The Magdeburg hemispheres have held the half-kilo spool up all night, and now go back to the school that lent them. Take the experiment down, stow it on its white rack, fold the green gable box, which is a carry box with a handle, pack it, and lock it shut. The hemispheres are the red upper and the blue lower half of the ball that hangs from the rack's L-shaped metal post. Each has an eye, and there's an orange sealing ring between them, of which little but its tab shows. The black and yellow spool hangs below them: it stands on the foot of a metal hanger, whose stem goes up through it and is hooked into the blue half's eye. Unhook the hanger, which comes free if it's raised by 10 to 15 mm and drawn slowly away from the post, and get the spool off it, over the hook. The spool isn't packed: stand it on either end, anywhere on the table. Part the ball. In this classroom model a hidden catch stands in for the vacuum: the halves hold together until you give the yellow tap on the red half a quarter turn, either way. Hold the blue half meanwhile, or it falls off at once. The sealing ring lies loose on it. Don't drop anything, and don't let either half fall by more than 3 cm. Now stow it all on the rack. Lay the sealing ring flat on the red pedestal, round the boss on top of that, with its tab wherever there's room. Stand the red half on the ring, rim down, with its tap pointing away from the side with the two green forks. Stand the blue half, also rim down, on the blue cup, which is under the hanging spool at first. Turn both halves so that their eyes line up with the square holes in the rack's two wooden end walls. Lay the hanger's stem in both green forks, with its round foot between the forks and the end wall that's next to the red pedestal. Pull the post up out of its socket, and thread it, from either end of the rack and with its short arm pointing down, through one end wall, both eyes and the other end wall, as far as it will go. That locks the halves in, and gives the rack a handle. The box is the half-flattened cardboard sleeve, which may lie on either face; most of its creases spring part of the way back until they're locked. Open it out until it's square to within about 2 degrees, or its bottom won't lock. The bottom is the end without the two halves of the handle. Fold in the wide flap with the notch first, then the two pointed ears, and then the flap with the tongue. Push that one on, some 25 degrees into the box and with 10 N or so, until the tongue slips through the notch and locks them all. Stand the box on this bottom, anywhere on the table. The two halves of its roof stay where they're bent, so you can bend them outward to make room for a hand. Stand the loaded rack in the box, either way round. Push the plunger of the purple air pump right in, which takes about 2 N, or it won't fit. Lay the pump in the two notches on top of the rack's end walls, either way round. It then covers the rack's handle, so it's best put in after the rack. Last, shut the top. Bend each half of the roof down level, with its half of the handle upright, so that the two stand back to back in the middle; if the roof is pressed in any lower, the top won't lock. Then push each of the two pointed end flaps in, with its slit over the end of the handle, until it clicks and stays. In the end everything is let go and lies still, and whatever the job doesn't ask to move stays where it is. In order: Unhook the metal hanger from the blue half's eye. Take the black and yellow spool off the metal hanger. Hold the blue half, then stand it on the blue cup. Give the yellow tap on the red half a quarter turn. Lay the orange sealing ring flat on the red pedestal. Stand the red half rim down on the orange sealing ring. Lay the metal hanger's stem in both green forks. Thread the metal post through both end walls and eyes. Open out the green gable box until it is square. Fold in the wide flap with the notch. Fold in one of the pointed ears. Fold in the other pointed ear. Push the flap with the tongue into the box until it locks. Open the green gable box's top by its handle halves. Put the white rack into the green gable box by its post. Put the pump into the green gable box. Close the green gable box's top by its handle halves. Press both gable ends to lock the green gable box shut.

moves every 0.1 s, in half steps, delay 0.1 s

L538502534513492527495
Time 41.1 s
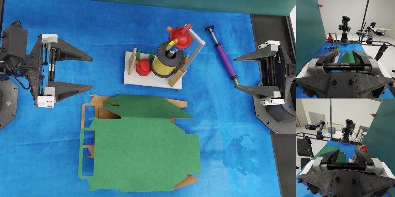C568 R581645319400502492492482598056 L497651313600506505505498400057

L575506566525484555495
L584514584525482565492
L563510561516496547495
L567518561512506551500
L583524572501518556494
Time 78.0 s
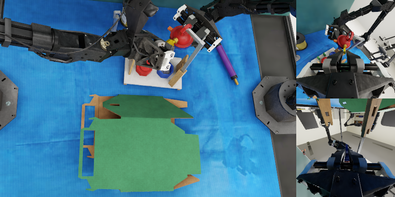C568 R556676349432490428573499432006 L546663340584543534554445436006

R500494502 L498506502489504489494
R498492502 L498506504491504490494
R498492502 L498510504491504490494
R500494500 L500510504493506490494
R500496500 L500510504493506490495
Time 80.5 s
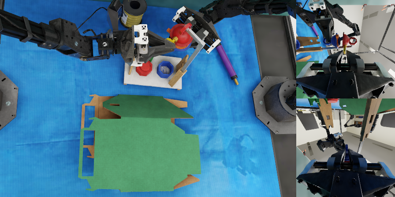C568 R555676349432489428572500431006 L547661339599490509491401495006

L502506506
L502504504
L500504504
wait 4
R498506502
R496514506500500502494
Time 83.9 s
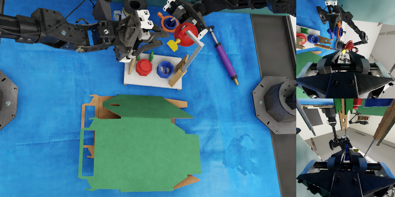C568 R549682363429480433569500427006 L541661348589535528528407525026

R498496500 L499470556443474555500
L501474554437478555500
L499480554433480557500
L499480554433484555500
L497480552433488553500
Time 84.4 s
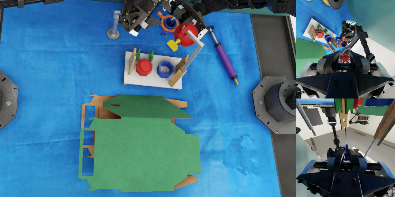C568 R549682363429480433569501427006 L540658362558580514553450569026

L492496546433496555500
L482512539433504557500
L485510515456506538500
L492498496481504515500
L505486482
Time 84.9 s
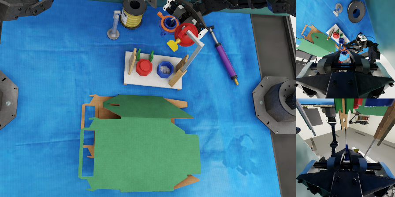C568 R549682363429480433569501427006 L537662372527594479560501580026

L509482480
L509482482
L509482482
L509482482
L507484484
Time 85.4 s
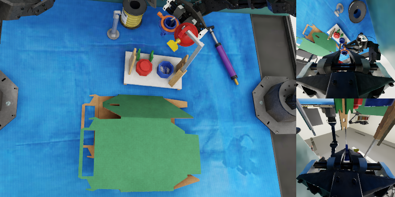C568 R549682363429480433569501427006 L537661371527594479560501580026

L505488488
L500488494
L498488498
L498490500
L498492502
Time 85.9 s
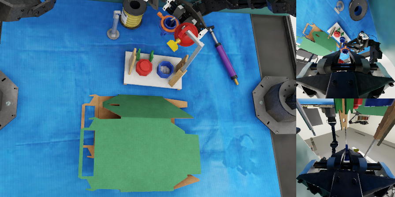C568 R549682363429480432569501427006 L538660370527594479561501579026

L498496500
hold
hold
hold
hold
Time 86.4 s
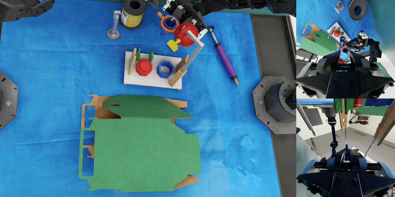C568 R549682363429480432569501428006 L538659370528594479561500579026

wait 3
L504520496498504502500
L508538490498506504500
L508534490500506504500
L510538491500506504500
L510542493500506504500
L508536494
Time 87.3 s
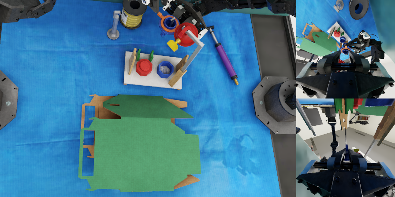C568 R549682363429480432569501428006 L539663368527594478562500578026

L508540494
L508542494
L508538494
L508536494
L508538494
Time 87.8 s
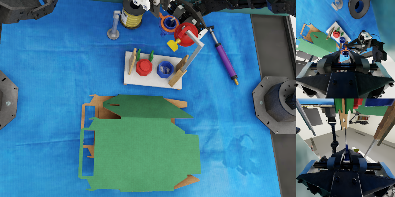C568 R549682363429480432569501428006 L541666368527594478563500578026

L508538494
L506536494
L504526500500504502500
L504518504
L502514504
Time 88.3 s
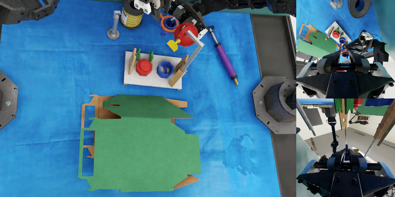C568 R549682363429480432569501428006 L542669367528594479563499577026

L502516504
L502516504
L502516504
L502514504
L502514504
L502510502
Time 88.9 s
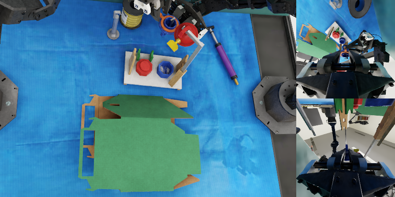C568 R549682363429480432569501428006 L542670367527594478564500577026

L502506502
hold
hold
hold
hold
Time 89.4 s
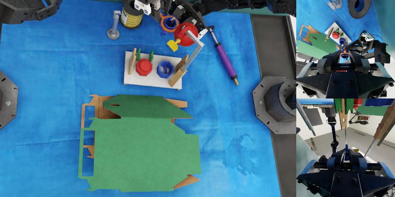C568 R549682363429480432569501428006 L542670368526594478564500577026

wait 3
L500502498500498500474
L500500498500498500474
L498500498500500500487
L498500500500500500494
L498500500500500500494
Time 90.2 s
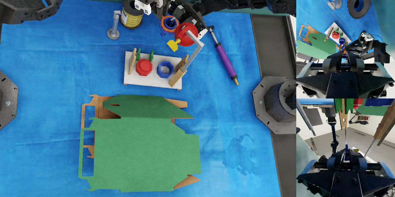C568 R549682363429480432569500428006 L542671368527594478564500577007

L498500500500498500494
hold
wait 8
L502488502
L504476502502500498494
L506470500
